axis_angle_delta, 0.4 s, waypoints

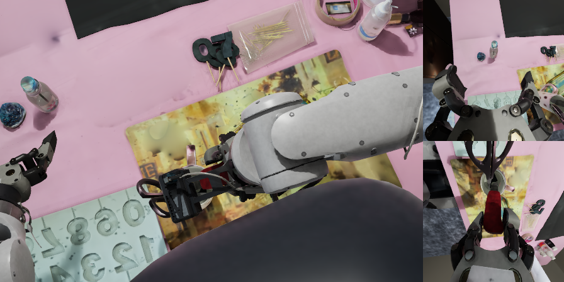R 297 -58 185, 10 23 -97, 99 -4 10, 40. L 455 231 217, 79 -15 -59, -15 -99 4, 121. Camera 183 12 1005, 20 -8 -98, -38 -93 0

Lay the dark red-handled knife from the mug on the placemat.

right position: -0.2 -3.3 4.9; rotation: 0.57 0.29 -0.77 14.5; gripper: 0.0
